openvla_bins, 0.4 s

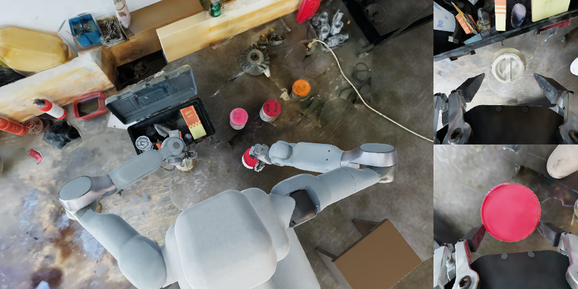R 209 76 1373, -19 13 97, 35 -92 19, 96. L -163 73 1287, 0 20 98, 99 -16 3, 100. Camera 1476, 0 -20 -98

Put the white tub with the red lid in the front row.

126 129 127 128 128 128 178 128 128 128 128 128 128 255
